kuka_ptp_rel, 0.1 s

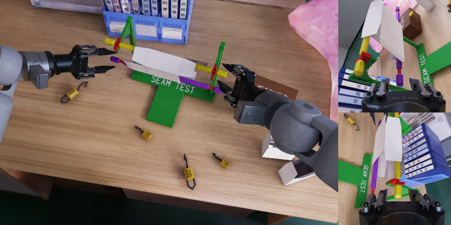R joints 59 46 -97 113 54 -22 -7, 572 -38 315, 63 52 -58, 70 -7 71, 44. L joints 42 -32 -18 -83 -5 -29 60, 599 269 226, 50 -75 -44, -60 6 -80, 43. Camera 92 -6 1163, 38 8 -92, 21 -98 0

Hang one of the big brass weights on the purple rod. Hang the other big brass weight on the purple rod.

R: GRIP(44.3)
L: PTP_REL {A1 -0.87, A2 0.03, A3 1.06, A4 0.68, A5 -1.09, A6 -0.08, A7 0.54}
L: GRIP(43.9)
